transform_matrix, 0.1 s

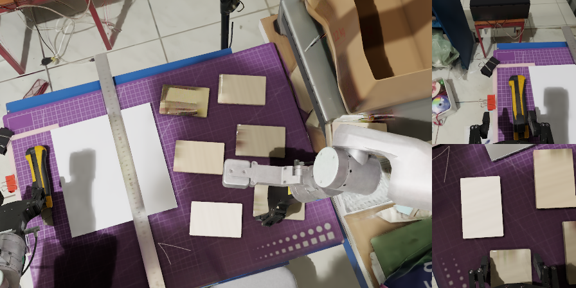R 321 -134 37, 12 39 -91, 95 -31 0, 69. L 424 308 89, 77 4 -64, 4 -100 -1, 58. Camera 164 -1 961, 29 -7 -95, -24 -97 0
right matrix: 0.281 0.952 0.121 0.321 0.870 -0.306 0.387 -0.134 0.405 -0.003 -0.914 0.037; gripper: 0.069
left matrix: 0.641 0.040 0.766 0.424 0.021 -0.999 0.035 0.308 0.767 -0.007 -0.641 0.089; gripper: 0.058

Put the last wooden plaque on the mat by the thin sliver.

right matrix: 0.281 0.952 0.123 0.323 0.869 -0.307 0.388 -0.135 0.407 -0.002 -0.913 0.039; gripper: 0.070
left matrix: 0.641 0.040 0.766 0.424 0.020 -0.999 0.035 0.308 0.767 -0.007 -0.642 0.089; gripper: 0.059
